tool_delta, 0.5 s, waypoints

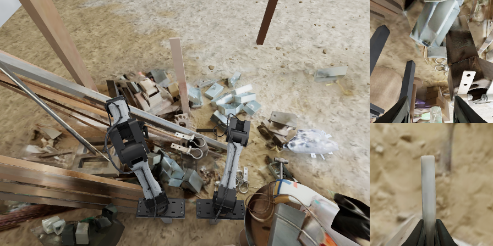R 326 1210 634, 39 90 19, 63 -10 -77, 11. L -216 845 460, 35 92 -15, 39 0 92, 40. Camera 1298, -2 83 55, 100 2 0

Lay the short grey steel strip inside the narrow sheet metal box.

R534451451519519451489 L500500500500500500500
